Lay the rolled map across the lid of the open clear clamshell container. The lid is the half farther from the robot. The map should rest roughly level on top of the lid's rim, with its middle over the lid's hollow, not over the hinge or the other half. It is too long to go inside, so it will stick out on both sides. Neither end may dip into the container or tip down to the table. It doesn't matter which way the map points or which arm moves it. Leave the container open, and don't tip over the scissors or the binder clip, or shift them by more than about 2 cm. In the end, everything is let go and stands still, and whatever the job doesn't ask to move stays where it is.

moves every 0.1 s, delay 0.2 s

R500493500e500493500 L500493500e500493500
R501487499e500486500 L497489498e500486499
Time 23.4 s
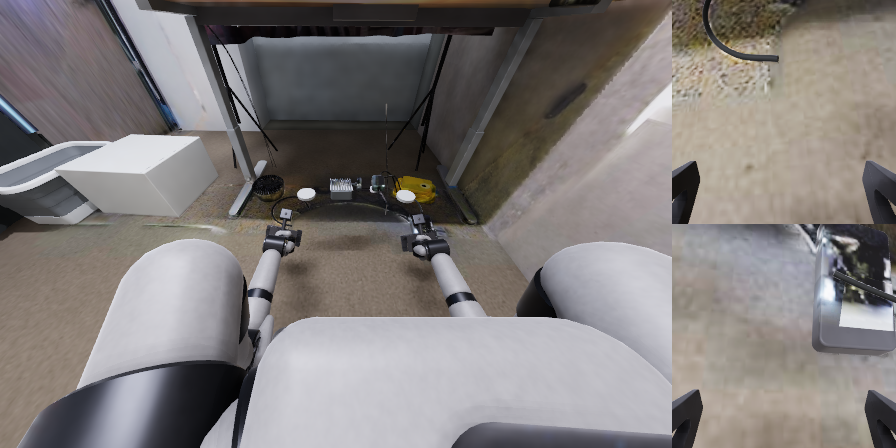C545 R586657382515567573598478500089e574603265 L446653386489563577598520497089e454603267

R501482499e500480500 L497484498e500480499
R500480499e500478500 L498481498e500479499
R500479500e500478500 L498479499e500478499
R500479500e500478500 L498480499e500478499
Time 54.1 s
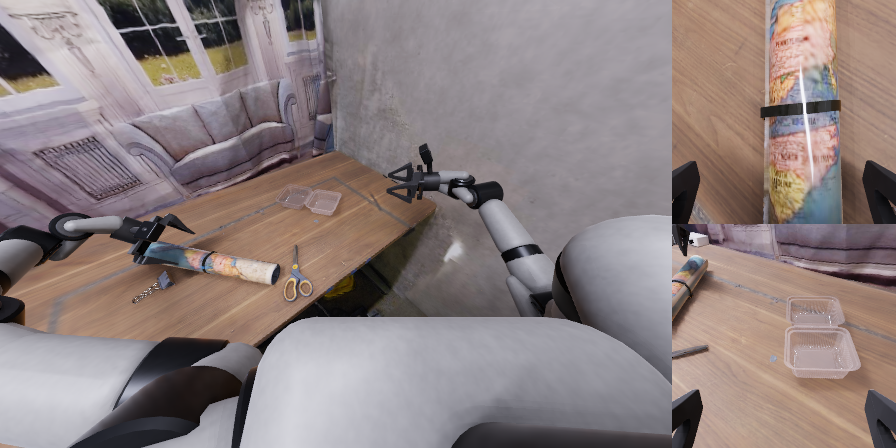C545 R541584379405519524524500597089e597583276 L391610332556581517481533407089e407552259

L501488509e501509491
R500502500e496495499 L501502501
Re495492499 L499512491
R501497501 L499498498e501508492
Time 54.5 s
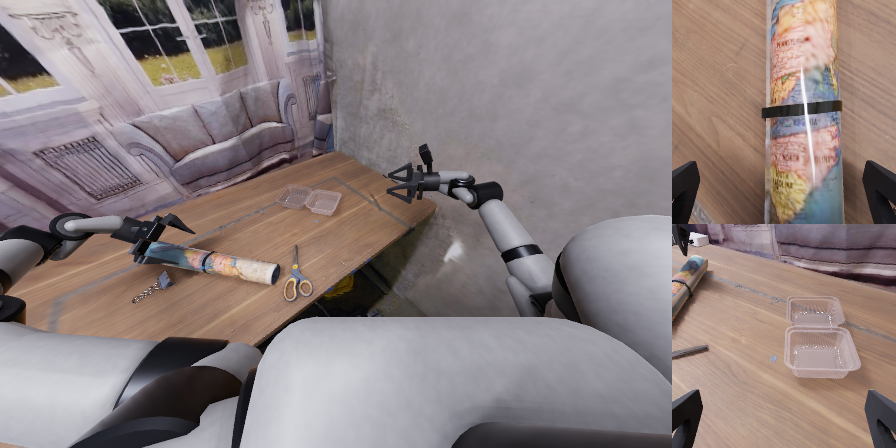C545 R541584379405519524525500597089e597583276 L392612331557580517482532407089e407552259

L500489508e501509491
R499502499e496495499 L501503501
R500502500e496493499 L499512492
R502499500 L500496500e501508492
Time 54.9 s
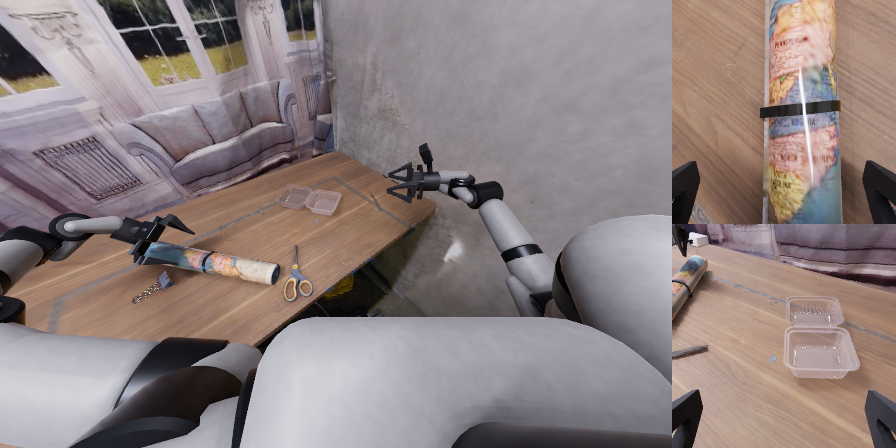C545 R541583379405519524525500597089e597583276 L391610332557581517481533407089e407552259

L501488509e501509491
R499502500e496495499 L500503500
Re495493499 L499513491497499499500
R501497500 L499497500e501508492
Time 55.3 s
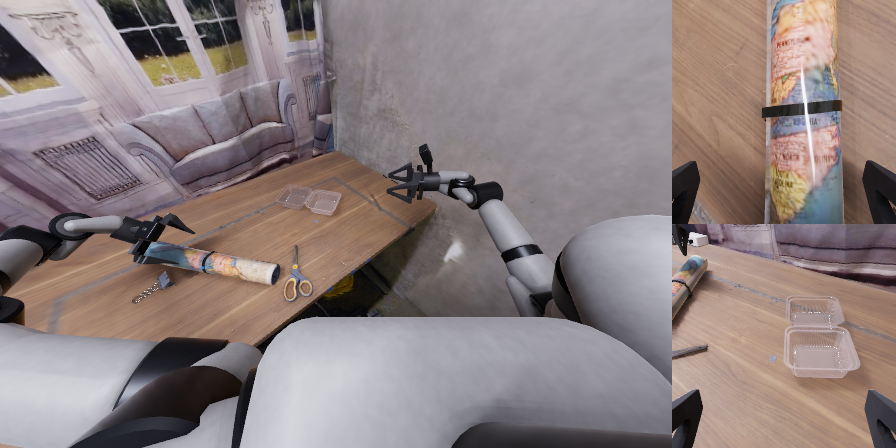C545 R541584379405519524525500597089e597583276 L392612331557580517482532407089e407552259

L501487510e501509491
R499503499e496495499 L501502500
R500502500e496493499 L500512492
R502498501 L500499499e501507493
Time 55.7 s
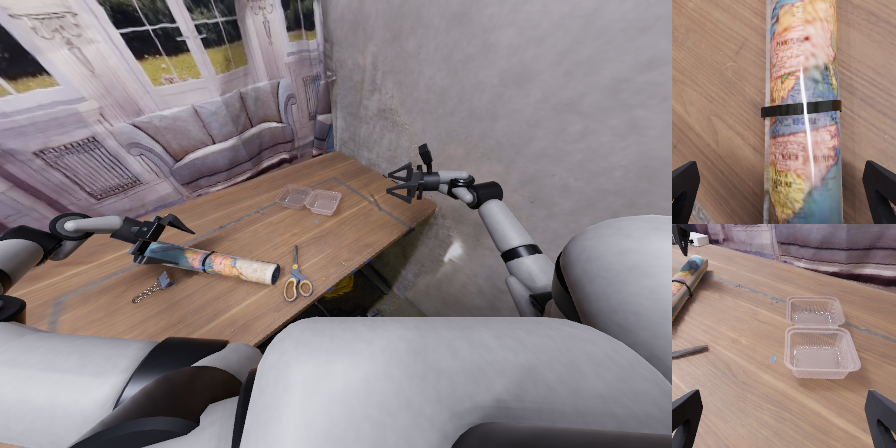C545 R541584379405519524525500597089e597583276 L392612331557580517482532407089e407552259

R500498500 L499489508e501509493
R499502500e496495499
Re496493499 L500512492
R501497501 L500497499e501508491
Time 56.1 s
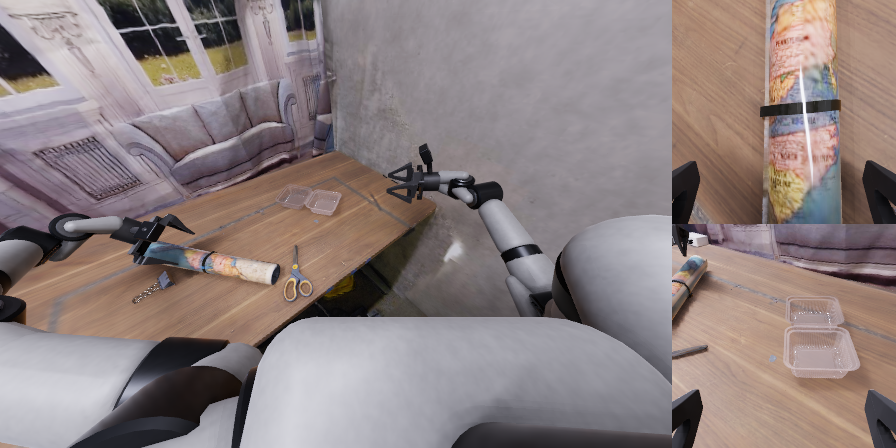C545 R541584379405519524525500597089e597583276 L391610332557581517482533407089e407552259

R499498500 L501488509e501509491
R499502499e496496499 L500502501
R500502500e496493498 L499513492
L500496500e501508491
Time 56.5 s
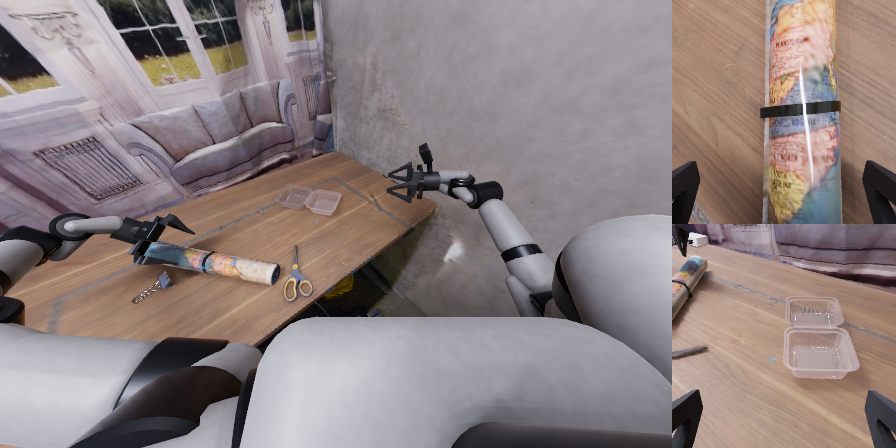C545 R541583379405519524525500597089e597583277 L392613331557580517482532407089e407552259

L501488509e501510490
Re496496499 L500503500
R500503500e495494498 L499513491
L500496500e501508491
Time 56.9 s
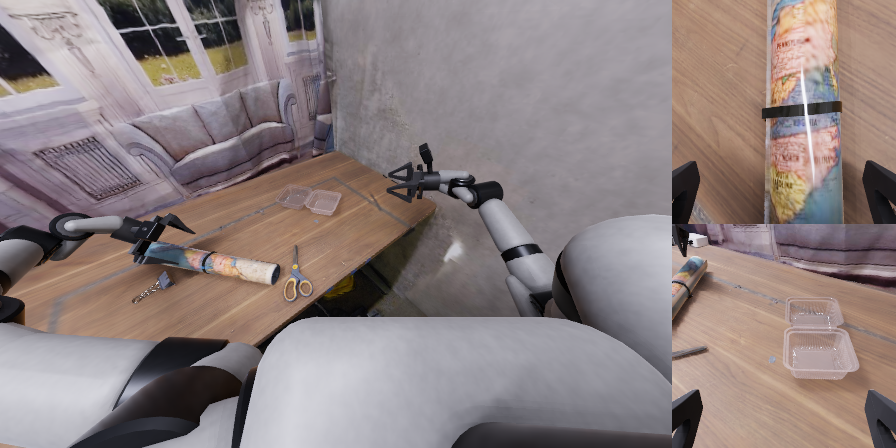C545 R541583379405519524525499597089e597583277 L392613331557580517482532407089e407552259

R500498500 L501488509e501509491
R499502499e497495499 L500503500
Re496493499 L499513492
R501498500 L500497500e501508492
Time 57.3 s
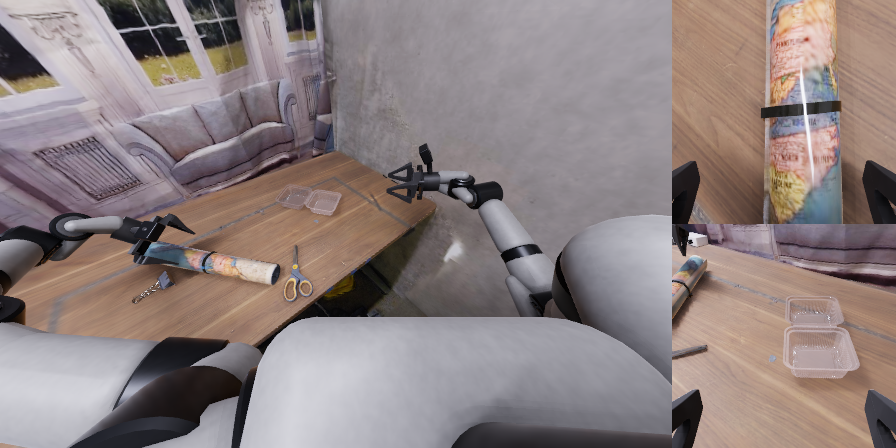C545 R541584379405519524525500597089e597583277 L392613331557580516482532407089e407552259

L501487509503501501500e501509491
R499502500e496496499
Re496493499 L498513491
R501497500 L499499498e502507494
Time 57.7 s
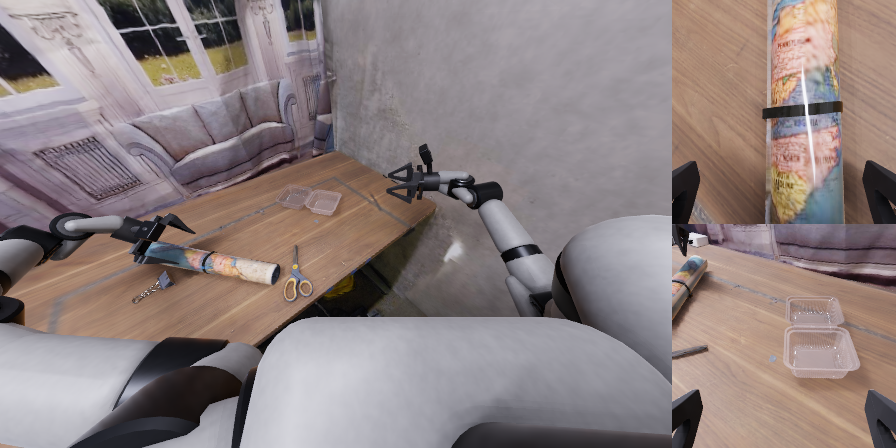C545 R541584379405519524525500597089e597583276 L392610333557581517481533407089e407552259

L501488509e501509493
R499502500e496496499
R501502501e496493499 L500512493
R502498501 L499498499e501509492
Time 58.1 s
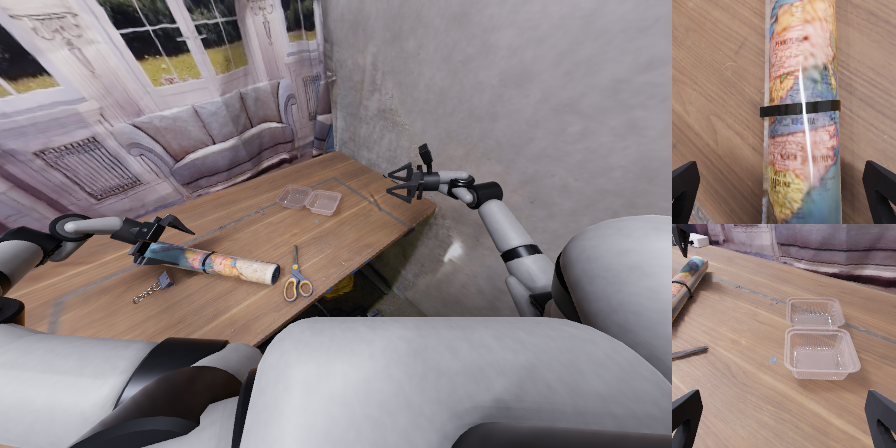C545 R541584379405519524525500597089e597583276 L392613331557580517482532407089e407552259

R499498500 L500488509e501510492
R499502499e496496499 L501502501
R500502500e496494499 L500512493
R501499500 L500497499e501508493
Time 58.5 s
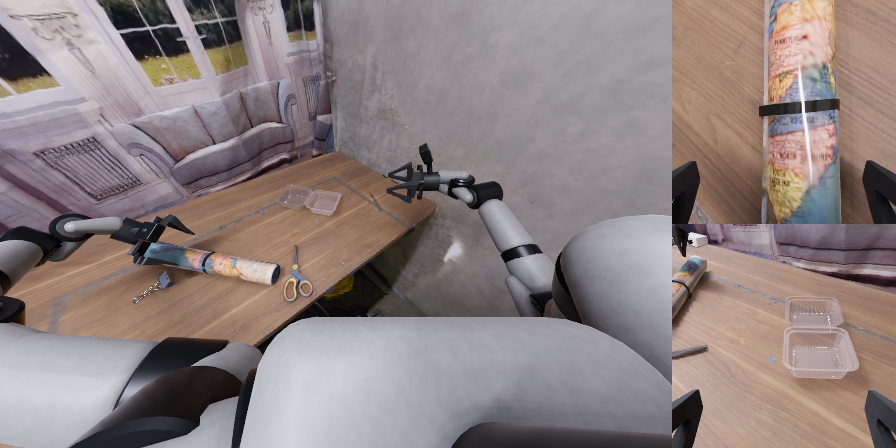C545 R541584379405519524525500597089e597583277 L391611332556581517482532407089e407552259

R500498500 L501487509e501510491
R499502500e497496499
Re496493499 L499514491497499499500
R501498500 L499499498e501509493
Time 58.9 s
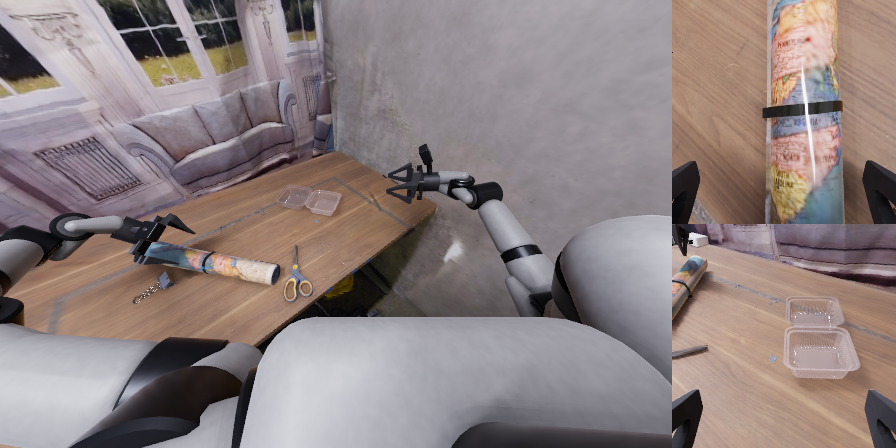C545 R541584379405519524525500597089e597583276 L392610333556581517481533407089e407552259

R499498499 L501488509e501510492
R499502499e496496499 L501501502
R500503500e496494499 L499511493
R502498501 L499497499e501509492
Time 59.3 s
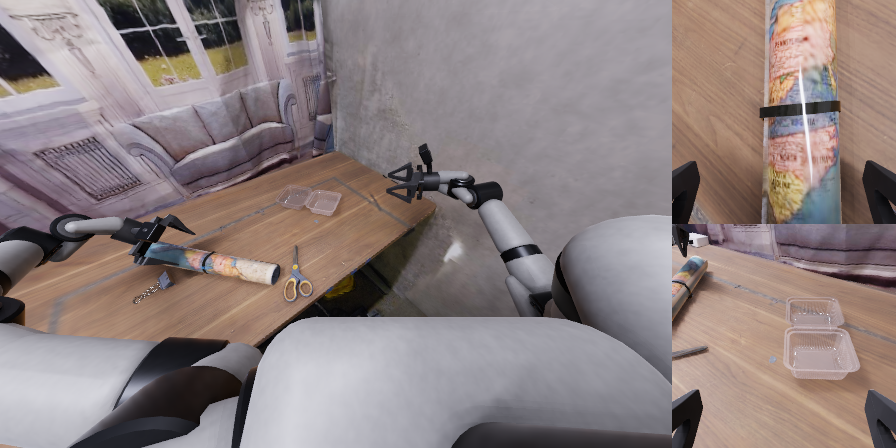C545 R541584379405519524525499597089e597583276 L392613331557580517482532407089e407552259

L500488509e501511491
Re497496499 L500502501
L499513491
R501498500e502501501 L500497500e499507492
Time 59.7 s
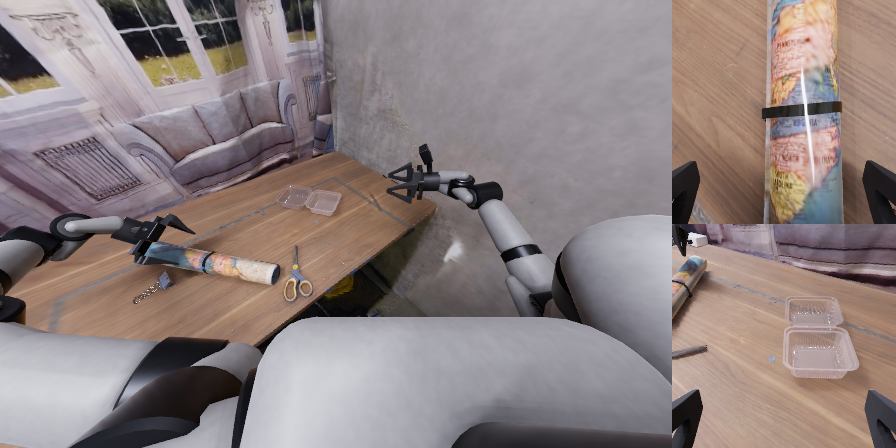C545 R541584379405519524525500597089e597583276 L392610333557581517482533407089e407552259

Re502504501 L501488509e498508492
L500503500
R500502500 L499512492
L500502498
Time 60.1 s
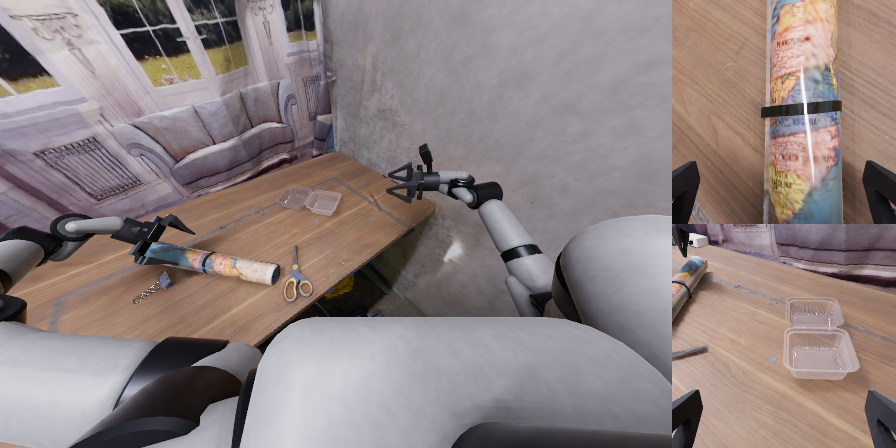C545 R541584379405519524525500597089e597583276 L391612332557581517482532407089e407551259

L500497502
L500498501
hold
hold
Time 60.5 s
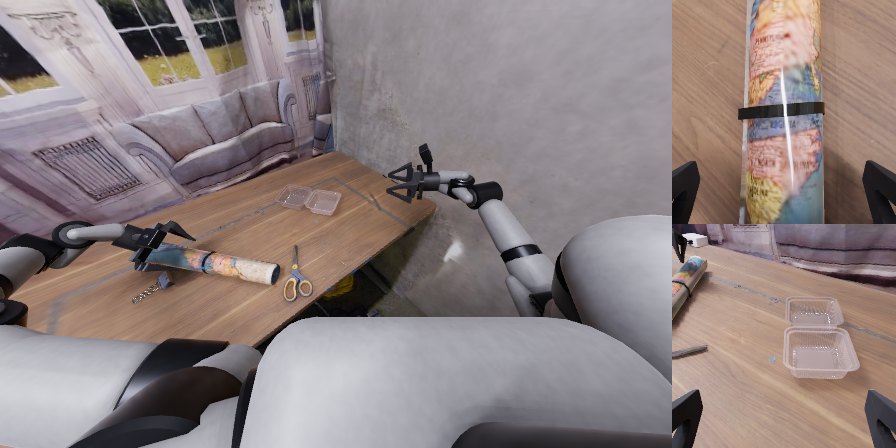C545 R541584379405519524525500597089e597583276 L391614330557581516483530406089e407552258

hold
hold
hold
hold
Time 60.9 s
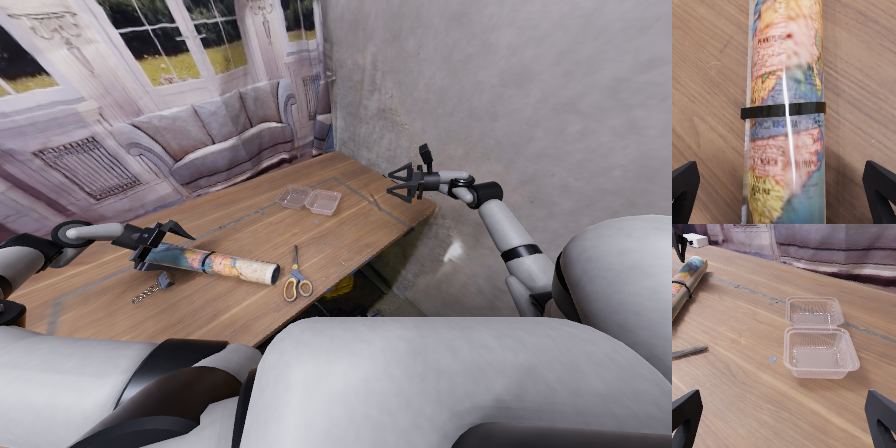C545 R541584379405519524525500597089e597583276 L391614330557581516483530406089e407552258

L506509502
L512517503500501500500
L516522504
L514522502
L512516503500502500500
L509514503e502494511
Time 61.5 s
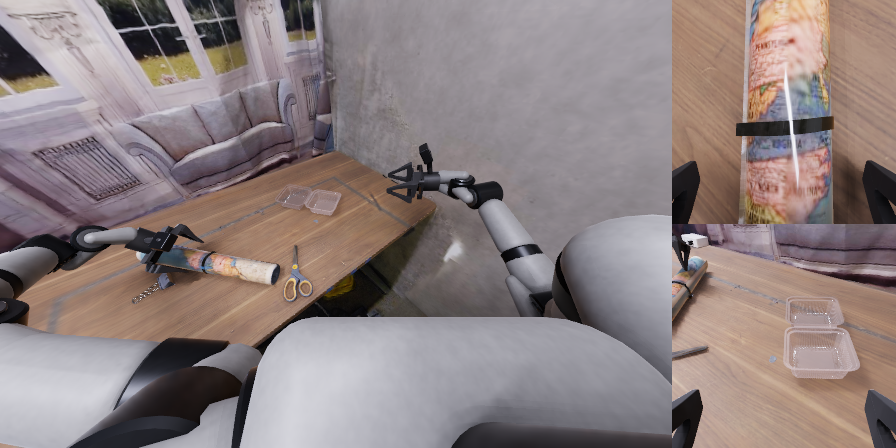C545 R541583379405519524525500597089e597583276 L395618331557581516483531407089e407552259

L508513502
L507510502
L507509502
L505508499
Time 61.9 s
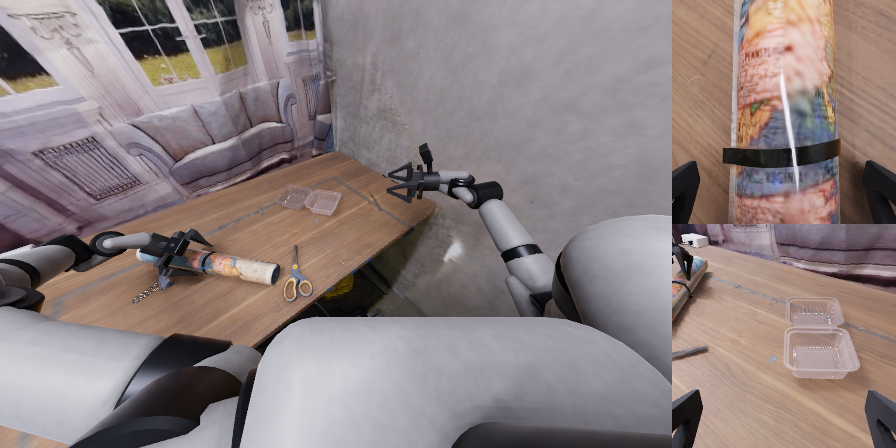C545 R541583379405519524525500597089e597583276 L399624332557581516482531407089e408551262

L504507499
L504507500e502493511
L505508500e503492512
L506506502
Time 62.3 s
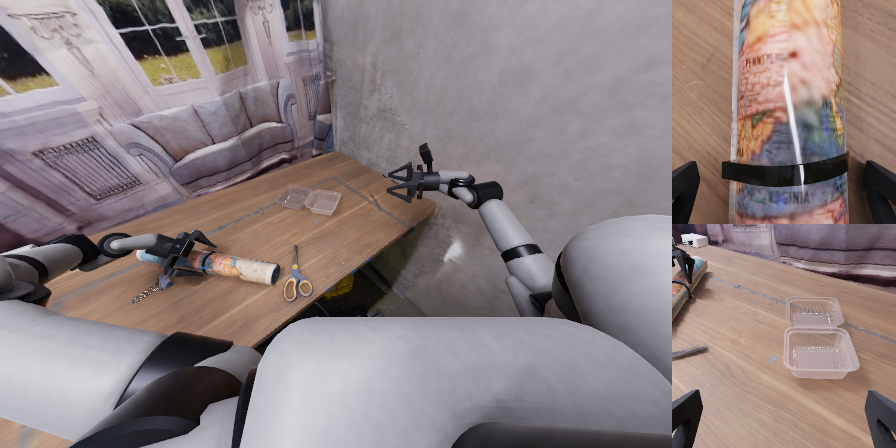C545 R541583379405519524525500597089e597583277 L400627332557580516482531407089e408550264

L505502504501501500495
L502502501500500500495
L501501501500500500490
L500501501500500500490
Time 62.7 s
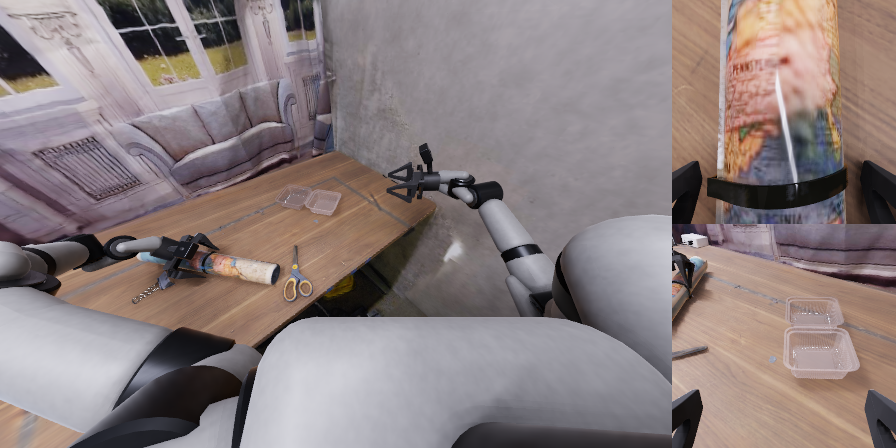C545 R541583379405519524525500597089e597583276 L402629332557581515481530407086e409548267

L500502500500500500490
L500502500500500500490
L500501501500500500490
L500501500500500500490
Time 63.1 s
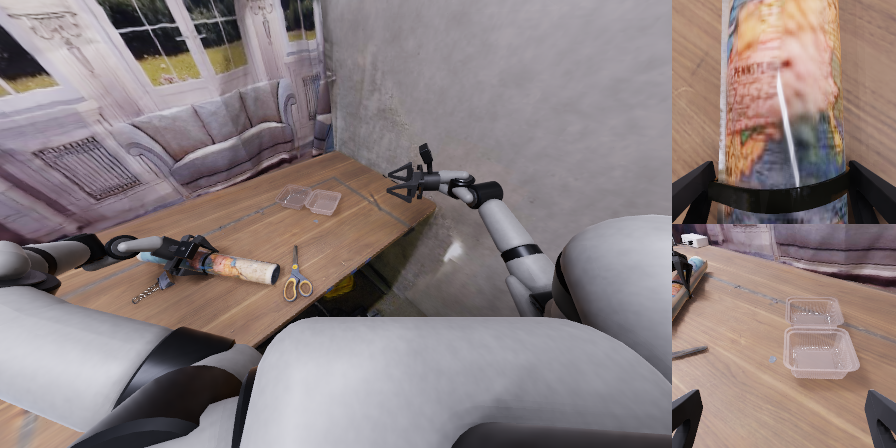C545 R541583379405519524525500597089e597583276 L402629332557581514481530407072e409548267

L501502500500500500490
L500501500501500500490
L499501500500500500490
L499502499500500500495
